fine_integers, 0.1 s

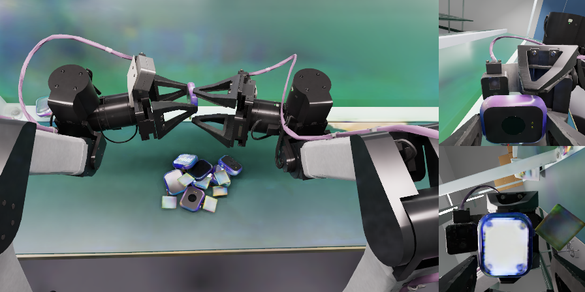R 365 -11 203, 19 98 -2, -24 3 -97, 58. L 380 12 205, 20 -98 2, -96 -20 21, 50. Camera -7 2 715, 50 -7 -86, -4 -100 6
36509,-1133,20313,-15546,3488,412,5835,38002,1216,20492,14169,-9215,12141,4959

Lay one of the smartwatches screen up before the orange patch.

37087,-818,20722,-15446,3373,139,5832,38006,1175,20348,14208,-9215,12124,3934
